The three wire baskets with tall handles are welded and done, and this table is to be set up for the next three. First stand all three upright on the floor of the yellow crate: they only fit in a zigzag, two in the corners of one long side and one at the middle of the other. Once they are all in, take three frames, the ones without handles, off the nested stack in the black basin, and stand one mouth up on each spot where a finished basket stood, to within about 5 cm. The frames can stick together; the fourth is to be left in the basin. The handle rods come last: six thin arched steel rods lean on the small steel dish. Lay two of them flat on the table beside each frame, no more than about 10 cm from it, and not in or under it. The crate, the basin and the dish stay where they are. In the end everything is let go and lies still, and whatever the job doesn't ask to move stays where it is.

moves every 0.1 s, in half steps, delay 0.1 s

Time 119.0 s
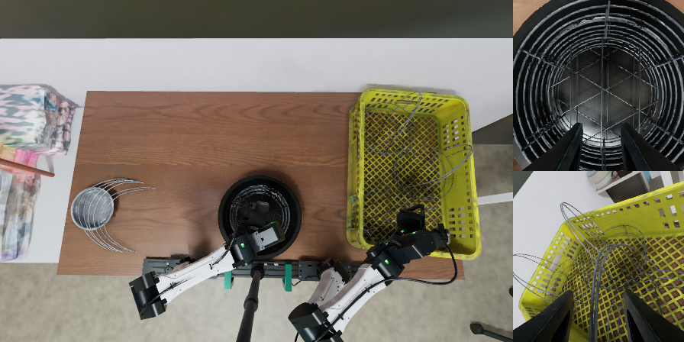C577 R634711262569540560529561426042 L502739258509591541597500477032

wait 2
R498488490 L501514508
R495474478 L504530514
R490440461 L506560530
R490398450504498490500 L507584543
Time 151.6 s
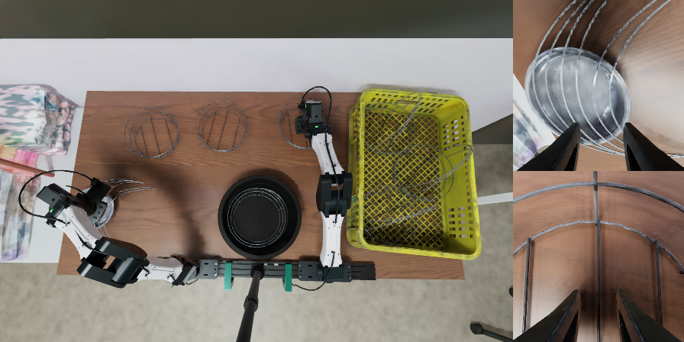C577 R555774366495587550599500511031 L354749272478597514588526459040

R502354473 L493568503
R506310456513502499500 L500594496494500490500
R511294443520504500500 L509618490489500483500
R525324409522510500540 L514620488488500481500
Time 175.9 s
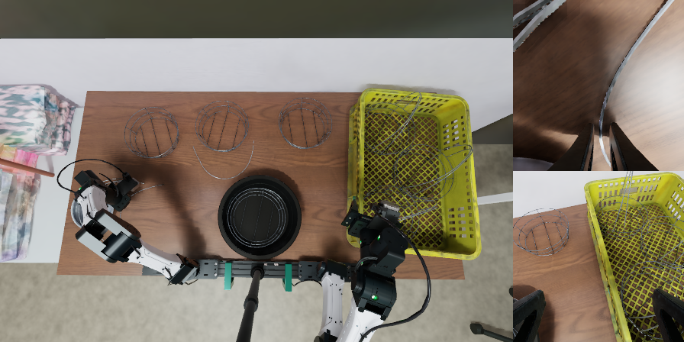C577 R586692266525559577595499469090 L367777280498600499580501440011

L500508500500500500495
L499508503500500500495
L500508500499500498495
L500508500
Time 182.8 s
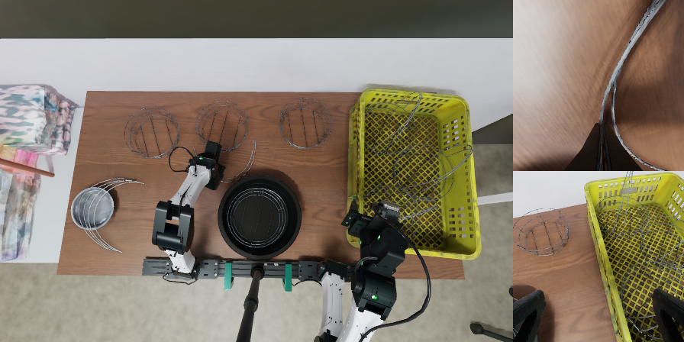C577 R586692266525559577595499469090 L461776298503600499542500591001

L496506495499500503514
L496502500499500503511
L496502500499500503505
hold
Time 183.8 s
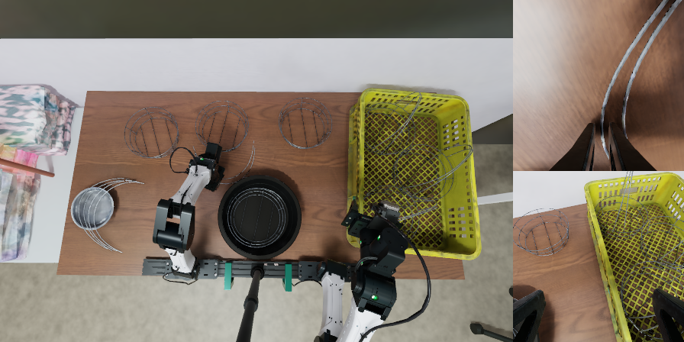C577 R586692266525559577595499469090 L460777296502600497542502591012

L498406505
L500362515512500497500
L478344516520490500500
L455346517526482504500
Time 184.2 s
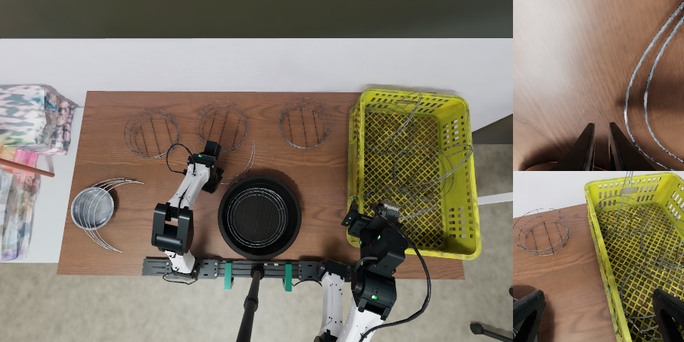C577 R586692266525559577595499469090 L459763292500600490541509591012

L402394511521458515528
L362434512520438522528
L336458508517426530513
L329464500514422533500
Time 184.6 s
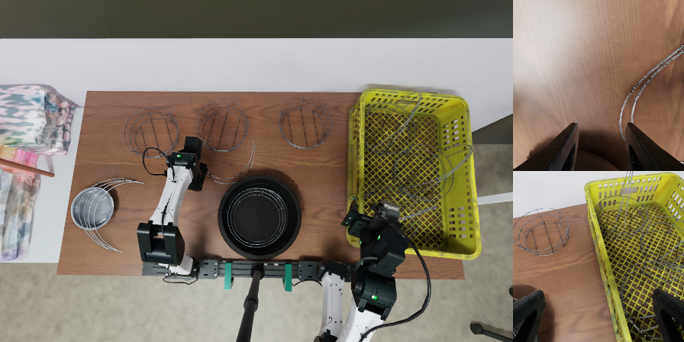C577 R586692266525559577595499469090 L440753293492600495514506599039

L328462494513420536500
L326462495511420537500
L326462499512422538500
L324470500510422539500
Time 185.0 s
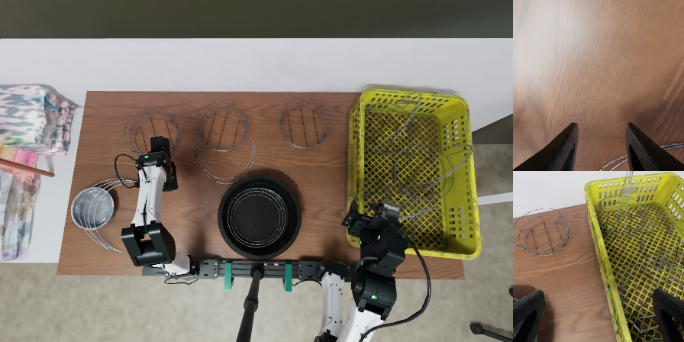C577 R586692266525559577595499469090 L413750291478597492471501596039

L324476494505426539500
L324474494504428540500
L324470494504432542500
L324470494505434543500
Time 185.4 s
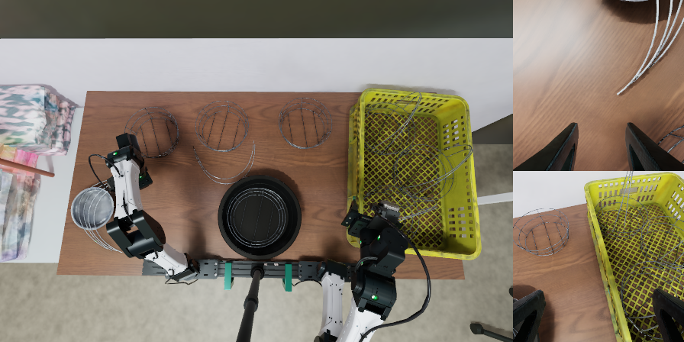C577 R586692266525559577595499469090 L382749290465591479434492575039

L328478488504440542500
L333486483504444540500
L373504477502462530500
L410518477502476521500
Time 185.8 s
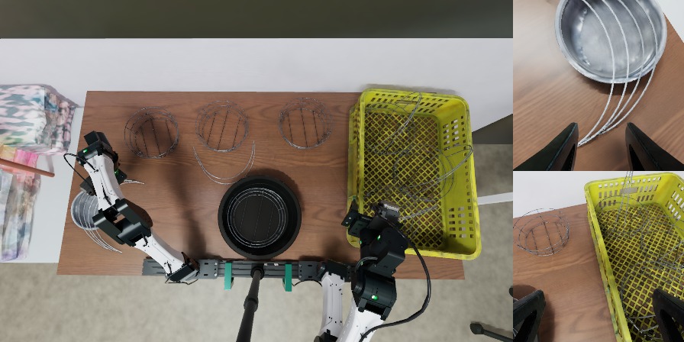C577 R586692266525559577595499469090 L359752287458585468419481555039

L452508488502490514500
L474496496501496508500
L488492496500498506500
L490494498
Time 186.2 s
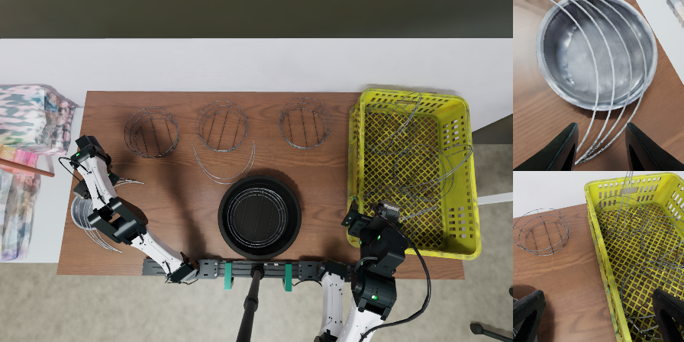C577 R586692266525559577595499469090 L355753287456584467418478553039

L490494498
L492494497
L492496497
L494496496
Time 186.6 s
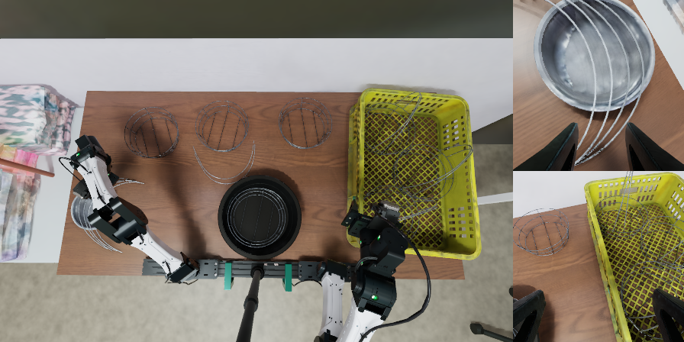C577 R586692266525559577595499469090 L355752287455583467418476552039

L495496498
L497498499
L500498500
hold
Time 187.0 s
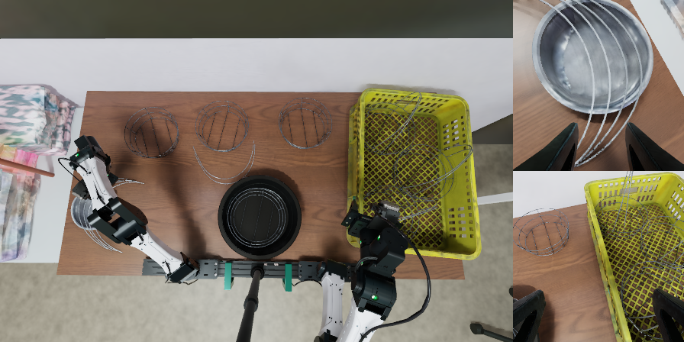C577 R586692266525559577595499469090 L354752286455583467418476552039

hold
L496506495
L490514491
L482534477
L478550468
L476556463494504496500
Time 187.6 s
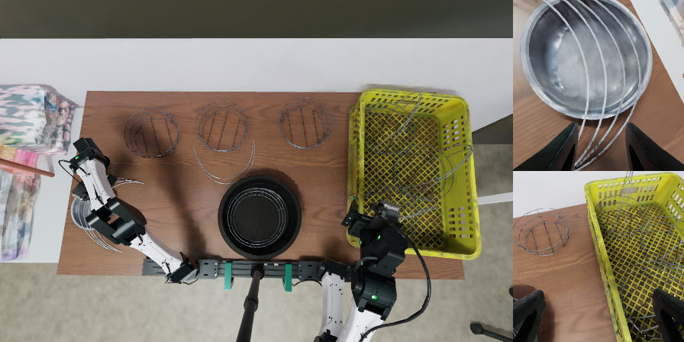C577 R586692266525559577595499469090 L350758285454583469417473549039

L476552464493504494500
L481544471493506494500
L486544478493506494500
L495540483492506492500
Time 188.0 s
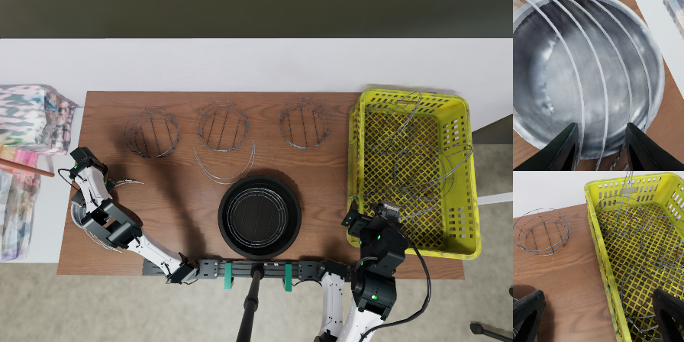C577 R586692266525559577595499469090 L345764280453583469417472549039

L501534487492506492500
L504528490492506492500
L508522492493506494500
L508520492493506494500
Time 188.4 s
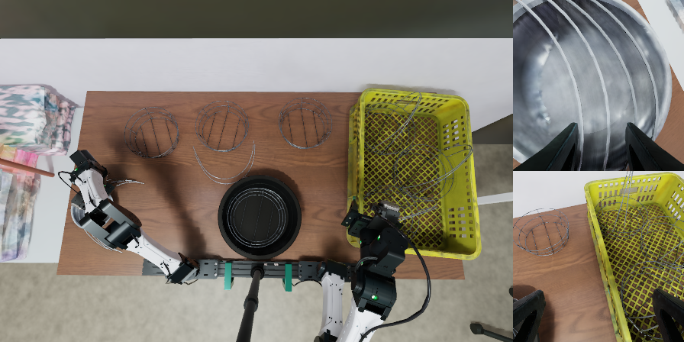C577 R586692266525559577595499469090 L345766279453583468418472550039

L508520492493504494500
L507516495495504493500
L507514495496504495500
L505514496496504495500
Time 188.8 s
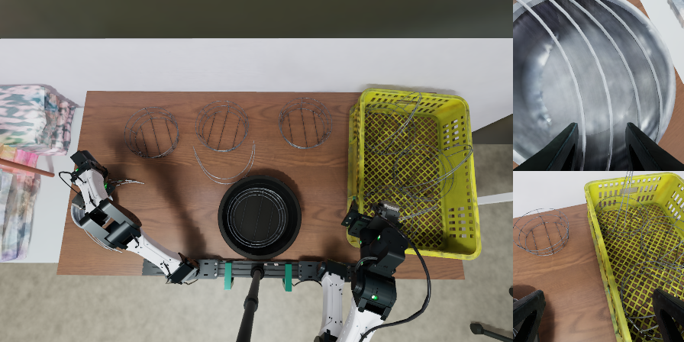C577 R586692266525559577595499469090 L345766279454583468418474551039

L505512496
L502506499
hold
hold
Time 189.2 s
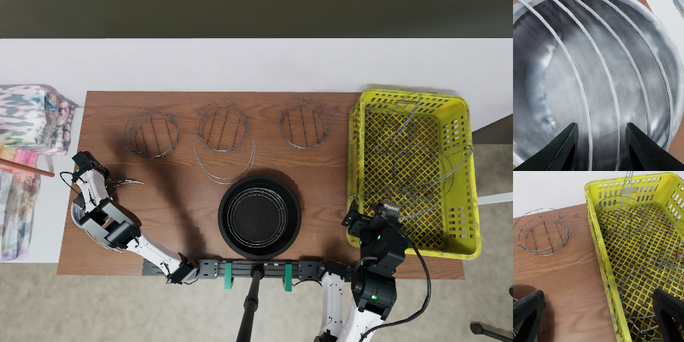C577 R586692266525559577595499469090 L345768279454583467418476552039

hold
L501502502502498499460
L501502502500498500460
L501500502500500500485
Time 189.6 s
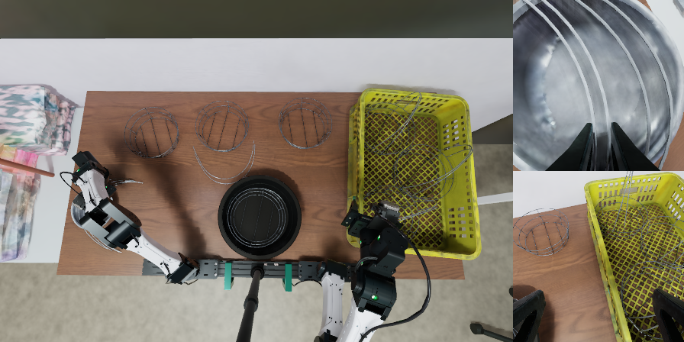C577 R586692266525559577595499469090 L345768279454583467418476552004

hold
L501488502
L501474502
L499446503
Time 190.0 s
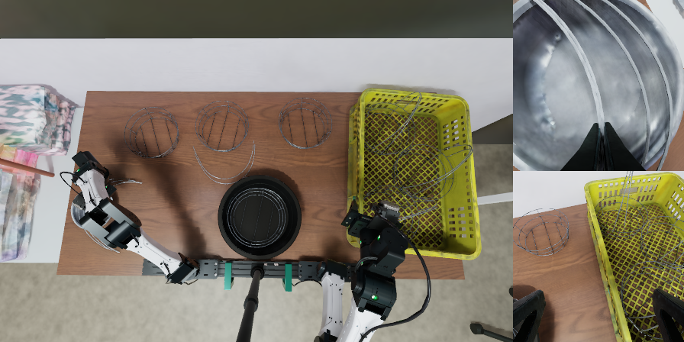C577 R586692266525559577595499469090 L346768278455583467418477553004

L496418506
L488408514508498508497
L485410517511498511497
L486428514511500511497
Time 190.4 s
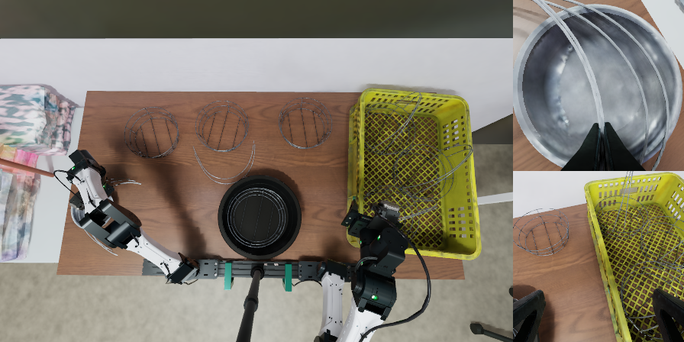C577 R586692266525559577595499469090 L347761277458583463417482553003

L486442514511500511497
L489448511511500511497
L489448511511500511497
L489448511511500511497
L489448511509500511497
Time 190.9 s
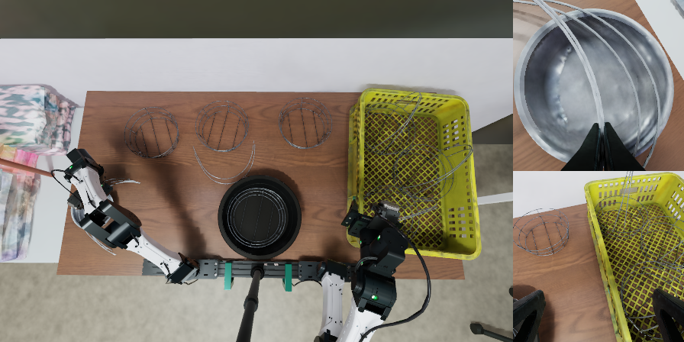C577 R586692266525559577595499469090 L347761278458584464417482553003

L489450511509500511497
L490458508508498510498
L494474502504498505498
L499494498
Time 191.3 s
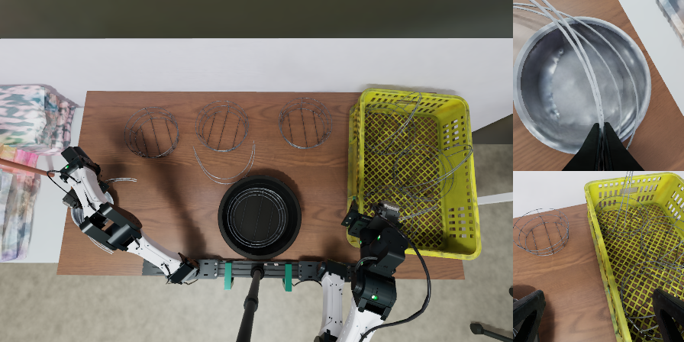C577 R586692266525559577595499469090 L345754279455583468418475552003

L501504497
L501506497
L501506497
L499506498
